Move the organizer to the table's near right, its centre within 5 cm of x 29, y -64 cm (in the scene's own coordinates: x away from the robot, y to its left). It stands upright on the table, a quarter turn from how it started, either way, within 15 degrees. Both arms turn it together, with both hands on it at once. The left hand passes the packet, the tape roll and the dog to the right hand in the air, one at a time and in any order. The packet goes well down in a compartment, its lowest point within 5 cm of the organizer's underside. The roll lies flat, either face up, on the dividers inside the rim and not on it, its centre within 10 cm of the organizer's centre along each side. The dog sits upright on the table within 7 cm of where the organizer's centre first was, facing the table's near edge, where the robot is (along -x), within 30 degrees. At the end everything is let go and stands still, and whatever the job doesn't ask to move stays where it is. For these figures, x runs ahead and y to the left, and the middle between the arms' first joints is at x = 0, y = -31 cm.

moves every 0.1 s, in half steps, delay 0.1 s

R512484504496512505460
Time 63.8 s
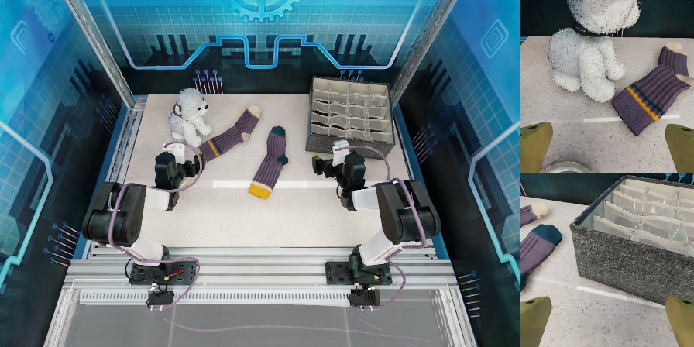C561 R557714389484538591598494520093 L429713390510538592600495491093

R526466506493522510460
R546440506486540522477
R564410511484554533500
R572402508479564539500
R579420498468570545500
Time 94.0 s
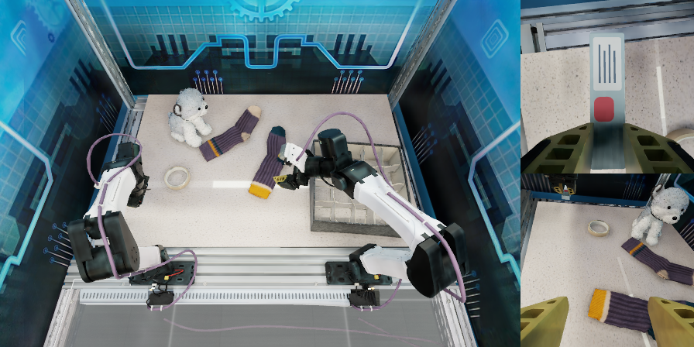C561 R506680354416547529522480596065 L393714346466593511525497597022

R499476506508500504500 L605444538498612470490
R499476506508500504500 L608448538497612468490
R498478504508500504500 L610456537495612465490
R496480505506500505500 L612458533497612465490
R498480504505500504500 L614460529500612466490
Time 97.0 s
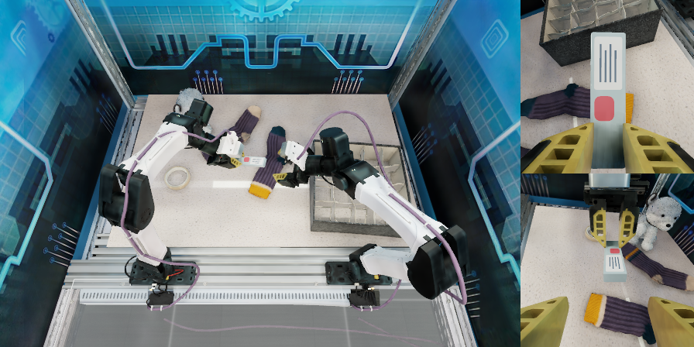C561 R506677355416544531523477595065 L481690366576564494476520405022

L519472489495506486490
L519472489497506485490
L519472489498506487490
L520472491498506487490
L520472491497506485490
L520472491497506485490
L520472491498504487490
L520472491498506487490
L520472491497506485490
L519472489497506485490
L520472491498504487490
L520472491498506487490
R489514505498498501500 L520472491497506485490
R476528512495498503500 L519472489497506485490
R461544528496502508500 L520472491498506487490
R449556536497504510500 L520472491498506487490
R438546537500504510500 L519472492497504485490
R433530540504506509500 L520472491497506485490
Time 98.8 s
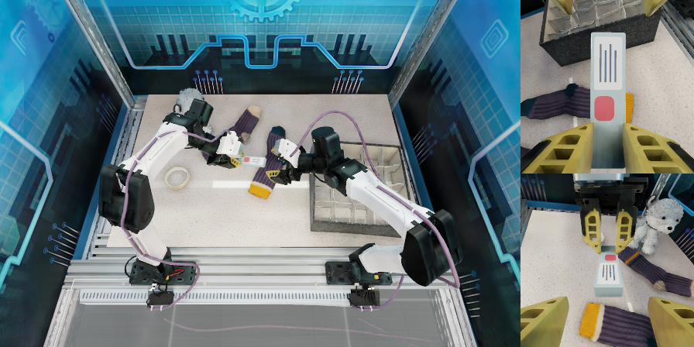C561 R500681359414541530523479595065 L481690366576564494476520405022

R445516534506506508500 L520472491498506487490
R459506529506508505500 L520472491497506485490
R477496523507508503500 L520472491498504487490
R488492518507506503500 L520472491498504487490
R499502506502504499500 L520472491497506485490
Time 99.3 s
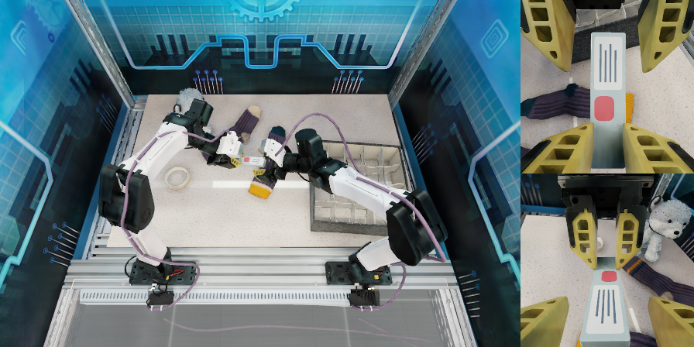C561 R491684363412537531524479595065 L481690366576564494476520405022

R507514495498502497500 L519472489497506485490
R507516495 L519472489497506485490
R507516495 L520472491498506487490
R507516495 L520472491497506485490
R507516495 L520472491497506485490
R507516495 L520472491498506487490
R507516495 L520472491498506487490
R507516495 L520472491497506485490
R507514495 L520472491497506485490
R505510497 L520472491498506487490
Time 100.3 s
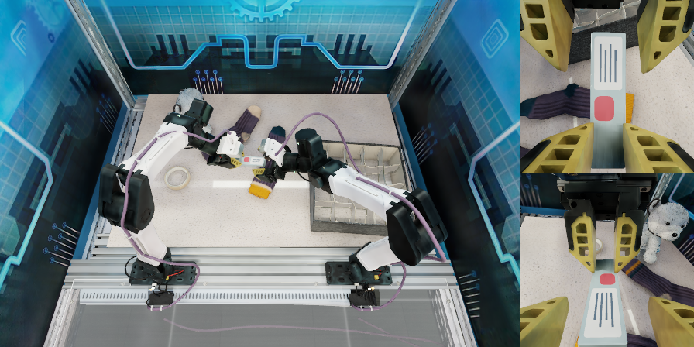C561 R491685363412537531524479595065 L481690366576564494476520405022

R503506498 L520472491498506487490
R503504498 L520472491497504485490
R503502498 L520472491497504485490
R503502498 L520472491498506487490
L519472489498506487490
L519472489497506485490
L520472491497506485490
L520472491498504487490
L520472491498506487490
L520472491497506485490
L519472489497506485490
L520472491498504487490
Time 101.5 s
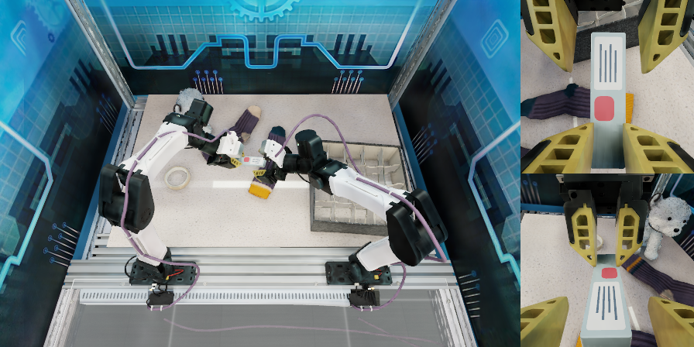C561 R491686363413538531525480595065 L481690366576564494476520405022

L520472491498506487490
L520472491497506485490
L519472489497506485490
R500500500500498500460 L520472491498506487490
R500500500500498500460 L520472491498506487490
R500500500500498500460 L520472491497504485490
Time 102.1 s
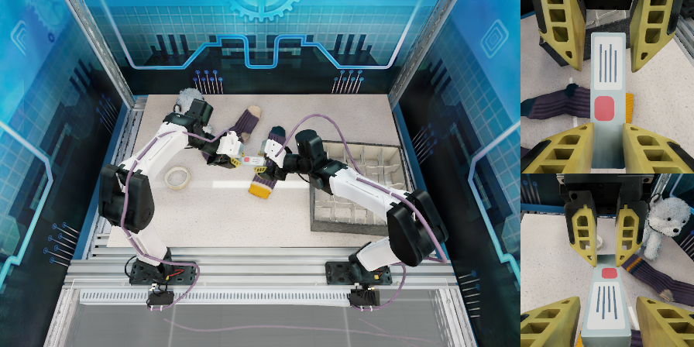C561 R491686363413538531525480595037 L481690367576564494476520405022

R498500501500500500472 L519472489497506485490
R498500501500500500473 L519472489497506485490
R498500501500500500473 L519472489497506485490
R500500503500500500473 L519472489497506485490
R500500503 L519472489497506485490
R500500503 L519472489498504487490
R498498501 L519472489498504487490
R500498503 L519472489497506485490
R500498503 L519474489497506485490
L519474489498506487490
L519472489498504487490
L519472489497504485490
L519472489497506485490
L518474487495506486490
L518474487495506486490
L519472489498504487490
L519472489498504487490
R497494502504500502490 L520468493502506486529
R498490504 L519466496505506487529
R500500500500500500490 L509492496500506497524
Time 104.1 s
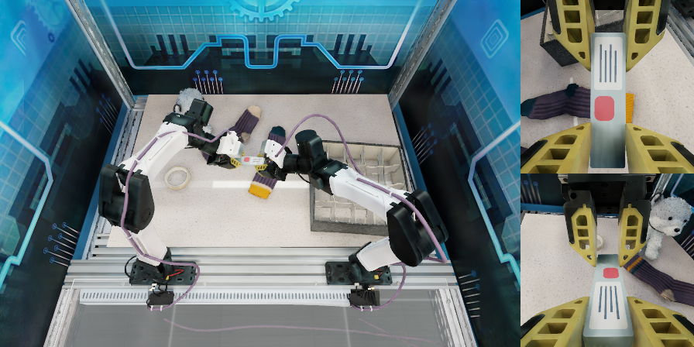C561 R491686363413539531525480595028 L481690367576564494476520405037

R503510498495500496490 L498520494494506509500
R502508496 L484494499495506503500
R500504497 L474462501494504495500
L437448494490484497500
R498494501 L400450487485462503500
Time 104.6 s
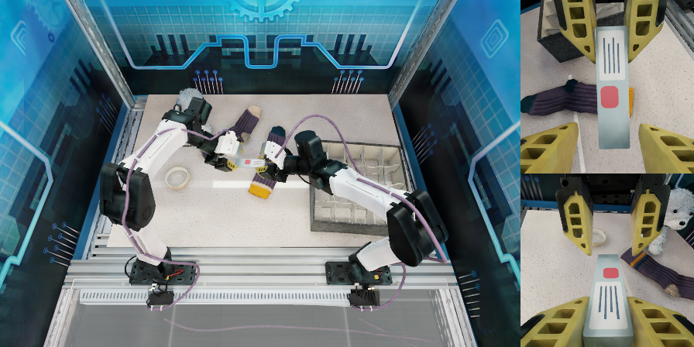C561 R492688362414542529524483596028 L476689369574567496476520405049

R528492502499512498490 L406472486483440504500
R556490499493524497490 L426488489485426503500
R600486485483542493490 L444508498484418502500
R637488476472558488490 L449518514483412500500
R652486476464570487490 L444520525483406500500
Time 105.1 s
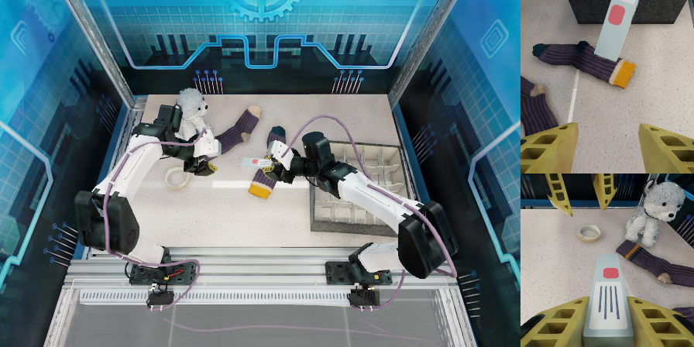C561 R503683360420545540537485592028 L459690365566573518516510402049

R652488476458574486490 L440518526484402499500
R644510474452576485490 L443514523484402499500
R636520474448578483490 L445514522487402499500
R625520475450578484490 L443514523487402499500
R619518474451580483490 L439518521487402499500
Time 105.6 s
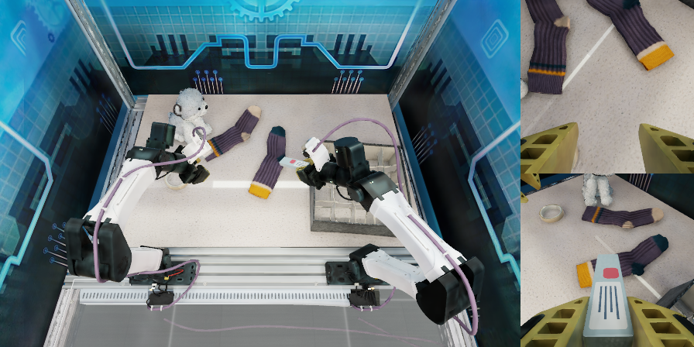C561 R526680355443560556570498572028 L448697365546580538563501422049

R614526478450580481490 L437534508479402505500
R613534479449582480490 L434550497470402509500
R613532479449582480490 L433550496473400510500
R613530476451584479490 L431550493474400511500
R610522471453582479490 L436572514484410509500
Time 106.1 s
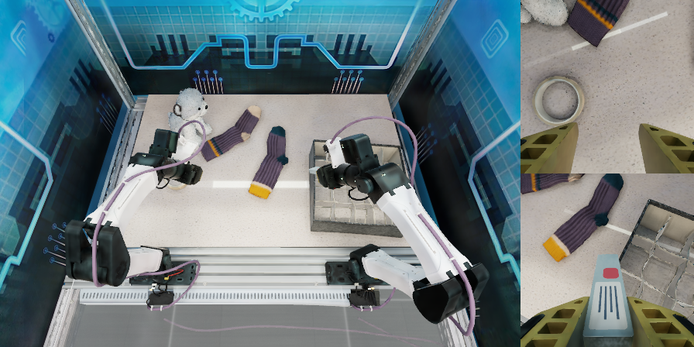C561 R547684351480584551596505529028 L434706365512590542597499474049

R607514468458578478490 L442590536495422506500
R590512471466564483490 L461588542501446502500
R572512473472552485490 L480566548509466499500
R547510479482534488490 L491524546518480497500
R530506486489520491490 L496502540518488497500
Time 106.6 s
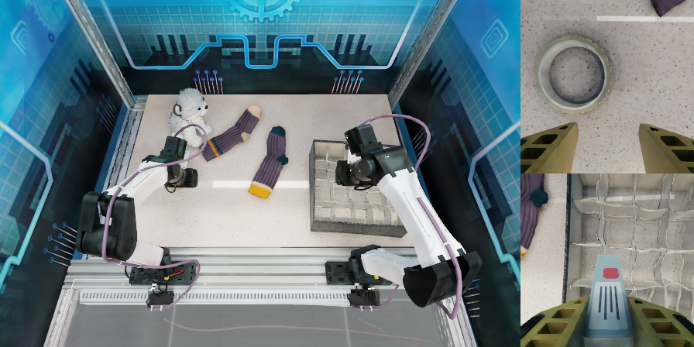C561 R559685348502593537600500495028 L428722367496594535600503503049

R520502493494512492490 L498494528513490498500
R518500497497510492490 L498496521509492499500
R508498501500506497490 L506490515507496495500
R501500502503502500490 L512484514507498493500
L512484514507498493500
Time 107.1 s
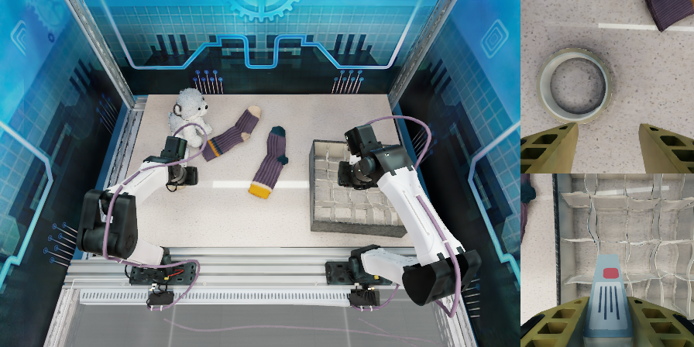C561 R561686347505594535600498491028 L427722369496592538600503505050

L512484514507498493500
L512484514507498493500
L512484514507498493500
L510484515505498494500
L508484514507498495500
L506486513507500495500
L504490509
R503504500 L504490509
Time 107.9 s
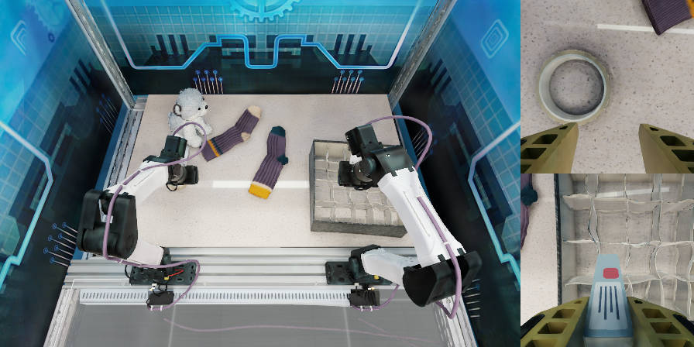C561 R561685347504593536600499491028 L428722369497592539600501506050

L504490509
L504490509
L504490509
L504490509
L503490508
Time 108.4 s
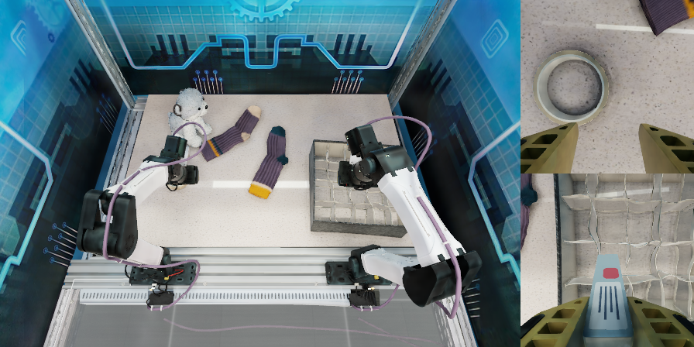C561 R561685347504593536600499491028 L428722370497592539600500505050

L502492506
L502494506
L501496504
L501496504
L501496504
L501496504
L501496504
L500496503
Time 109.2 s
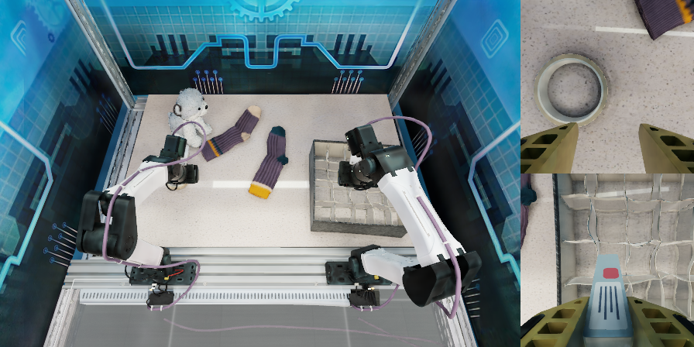C561 R561686347505593536600499491028 L429721370498591541600500505050

hold
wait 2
R500522510494500502490 L493514505500496503500
R499544520489498505490 L486528508499494506500
R500580524485498506490 L486542515499496506500
R497604527480494507490 L484560516495498506500
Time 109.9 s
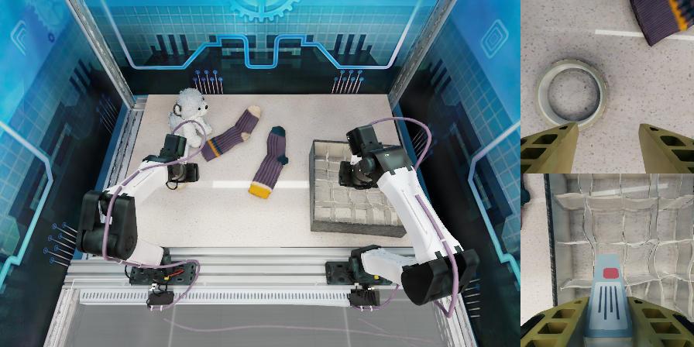C561 R563691348506595532599498487028 L429720373498590544600499506050

R491614521483492507490 L490576514491502501500
R486608522489490508490 L498580511490504497500
R483590522494490509490 L500576510492504496500
R483574522496492508490 L499576508492506499500
R485550520499492508490 L496568501491504501500
